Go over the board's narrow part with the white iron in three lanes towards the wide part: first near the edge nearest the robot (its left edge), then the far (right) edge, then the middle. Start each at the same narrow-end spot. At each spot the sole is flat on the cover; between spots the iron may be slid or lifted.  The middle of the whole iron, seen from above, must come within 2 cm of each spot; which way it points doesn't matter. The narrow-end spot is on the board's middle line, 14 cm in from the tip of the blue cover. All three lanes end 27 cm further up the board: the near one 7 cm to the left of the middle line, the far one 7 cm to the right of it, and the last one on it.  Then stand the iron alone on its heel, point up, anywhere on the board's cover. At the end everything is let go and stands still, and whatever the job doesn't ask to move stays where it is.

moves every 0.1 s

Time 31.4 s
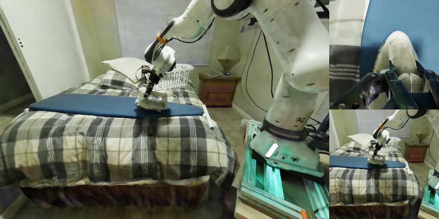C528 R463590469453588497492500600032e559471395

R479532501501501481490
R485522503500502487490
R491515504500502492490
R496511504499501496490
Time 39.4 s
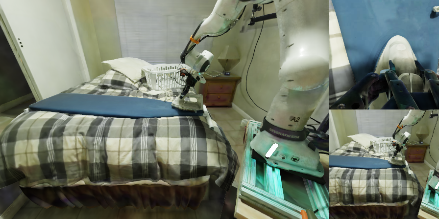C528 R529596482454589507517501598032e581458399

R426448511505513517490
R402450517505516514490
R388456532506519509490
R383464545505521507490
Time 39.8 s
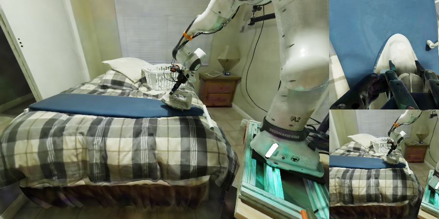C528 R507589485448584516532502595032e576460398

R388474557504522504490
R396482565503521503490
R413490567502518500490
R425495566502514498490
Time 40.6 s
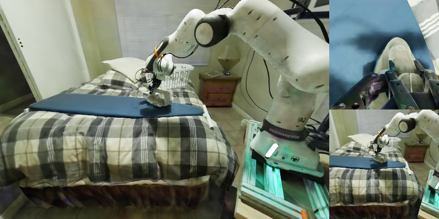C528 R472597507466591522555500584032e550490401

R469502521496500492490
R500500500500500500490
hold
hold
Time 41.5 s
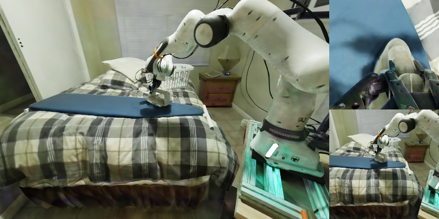C528 R473597508464590526557498582032e550489401

R512453488507497514490
R508448488507497514490
R497449495506497512490
R486450501505497510490
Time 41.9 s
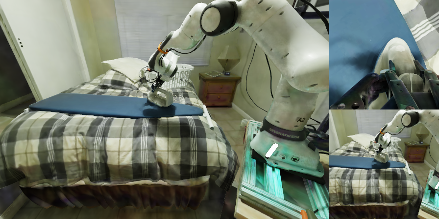C528 R477593506456585531556498583032e555482402

R478454504504498508490
R474457506503499507490
R475465507502499506490
R476472508501499504490
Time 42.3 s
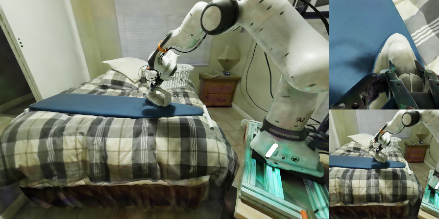C528 R475591507455584531555498584032e555482402

R476483509498500501490
R475492511496500498490
R473500512494500494490
R470506513493500492490
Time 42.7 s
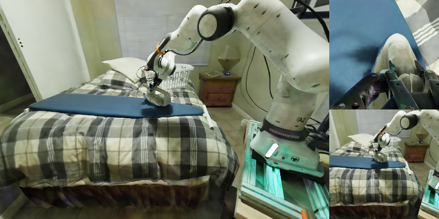C528 R473593508460587527555499584032e552487402

R470510513493500491490
R471512513492500490490
R476506510495500494490
R480500507497500497490
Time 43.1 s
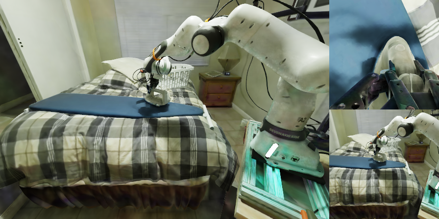C528 R469598511469593522555499584032e549497404

R484495504
R486496502
R487496501
R487495501
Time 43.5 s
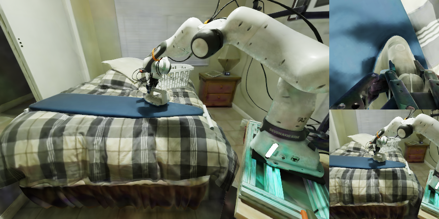C528 R468598512470593521555499584032e548499404

R488495501
R488495501
R488495500
R488495500
R488495500
R488495500
R488494500
R488494500
R491485498502500505490
R494476496504500509490
R496466494507500513490
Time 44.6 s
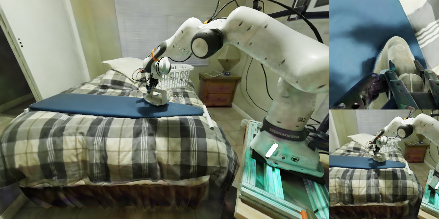C528 R468598512468592523555498583032e548498404

R498456490508499516490
R500449487508499517490
R500442484508498517490
R498445485505498514490
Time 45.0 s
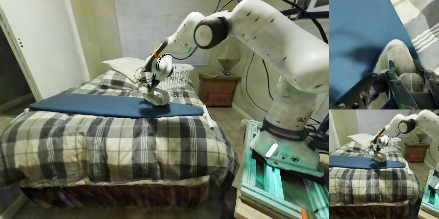C528 R469594511458585531556497583032e550491403

R496450487503498510490
R492460490501498507490
R489469494500499505490
R485479498498499502490
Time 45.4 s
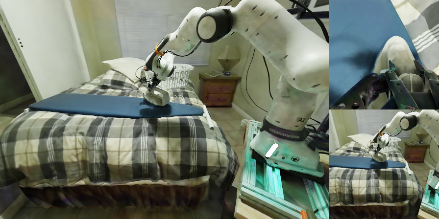C528 R470592509456584531555498583032e552487402

R482487501496499499490
R479496503493499495490
R475504507492500492490
R474507509491500490490
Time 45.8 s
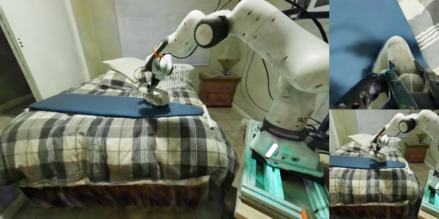C528 R469595510463589526554498584032e550492403

R473510510491501490490
R477505508494501494490
R480499506496501498490
R483497503
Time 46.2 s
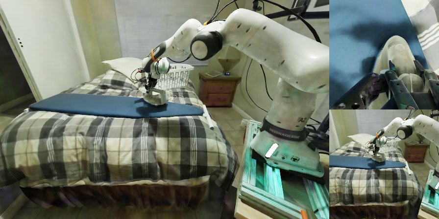C528 R466598512470593521555498584032e548500404

R486497501
R487496500
R487496499
R488496499
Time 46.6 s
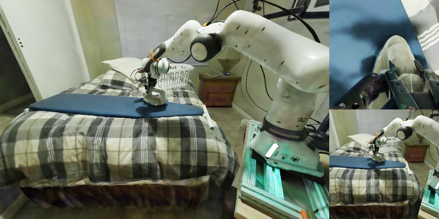C528 R465598512471593521555498584032e548501404

R488496499
R488495499
R488495499
R488495499
R488495499
R488495499
R488495499
R493500499498500501490
R499506499498500500490
R499506499
R499505499
R502492497501500504490
R505479494503500508490
R517467485506498513490
R528457475508496517490
R551453457507490516490
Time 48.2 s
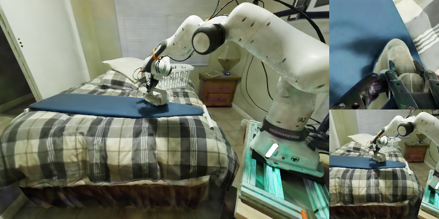C528 R468595512461587529555498583032e550493403

R548457455504490511490
R560458444502487509490
R545459450502489508490
R562459443501485508490
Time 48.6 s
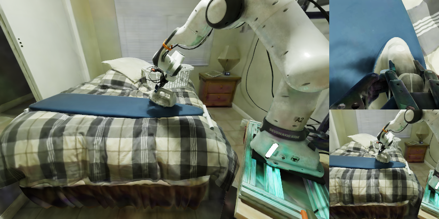C528 R484592502452584527547498588032e562476403

R580460437501481507490
R599464440501477506490
R609467443500475505490
R600468454500477505490
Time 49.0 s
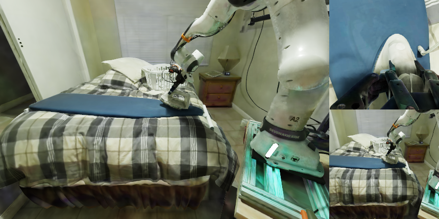C528 R513592490447583516528499596032e578461402

R585469463501480506490
R555471473501484505490
R531473481501488504490
R507478488501492502490
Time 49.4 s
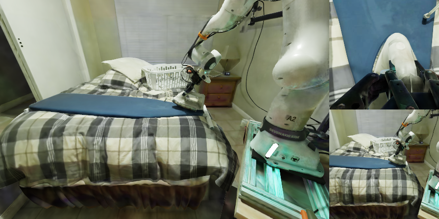C528 R535592483445583508515501599032e589455399

R492482492501495501490
R485489495501496498490
R481496498501498496490
R477505500500499492490
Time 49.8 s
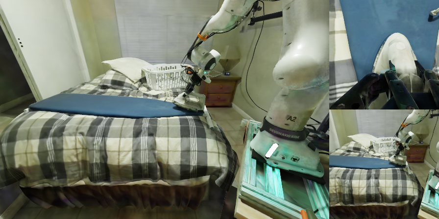C528 R535593482449586506510499599032e588455399

R474511502499500489490
R473516503498501486490
R473519504498501485490
R479512505498502489490
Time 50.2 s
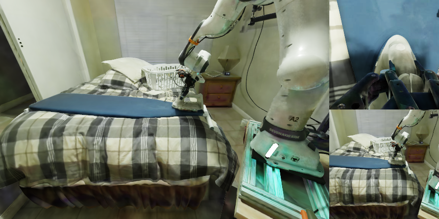C528 R530599481463593504509499600032e581458400

R485505505499502495490
R488502504
R488502504
R488502504
R488502504
R488502504
R488502504
R488502504
R488502504
R488502504
R488502504
R488502504
R494506502
R500510500
R500510500
R500510500
R504496500500501505490
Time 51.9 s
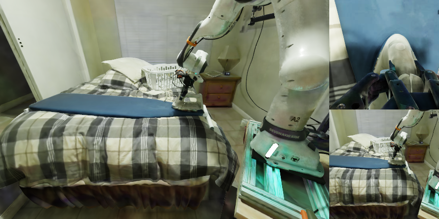C528 R529600482465594504510499599032e580459400

R508483499501501510490
R503471500501500516490
R498459499502500520490
R470452501502499520490
